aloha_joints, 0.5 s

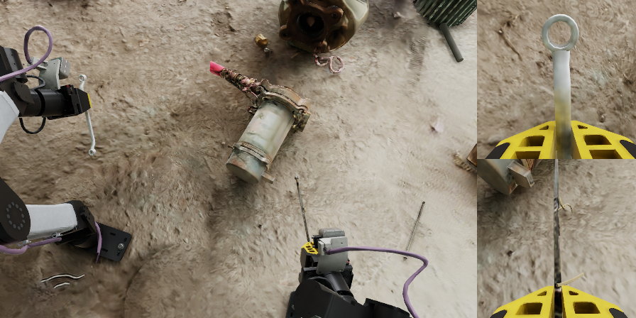R joints 83 28 30 -64 41 49, 122 -199 135, 70 28 -66, 39 -92 2, 5. L joints 39 76 50 -36 30 7, 288 434 124, 63 -15 -76, 26 -89 38, 9. Camera 0 -13 747, 40 4 -91, 30 -95 9
[0.674, 1.324, 0.866, -0.629, 0.529, 0.130, 0.09, 1.455, 0.485, 0.530, -1.116, 0.722, 0.855, 0.05]

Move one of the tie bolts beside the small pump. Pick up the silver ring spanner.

[0.561, 1.114, 0.749, -0.489, 0.727, 0.133, 0.00, 1.352, 0.379, 0.489, -0.904, 0.475, 0.438, 0.00]
